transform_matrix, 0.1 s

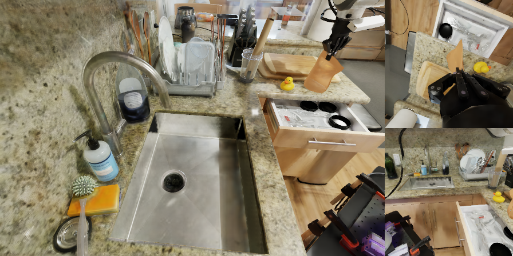R 594 -397 342, -4 -11 -99, 34 93 -11, 7. Camera 264 627 680, 59 -43 -68, -58 -82 2
matrix: -0.938 0.344 -0.035 0.594 0.346 0.932 -0.107 -0.397 -0.004 -0.113 -0.994 0.342; gripper: 0.007

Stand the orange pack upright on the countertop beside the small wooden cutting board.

matrix: -0.938 0.344 -0.042 0.592 0.346 0.932 -0.105 -0.395 0.003 -0.113 -0.994 0.340; gripper: 0.000
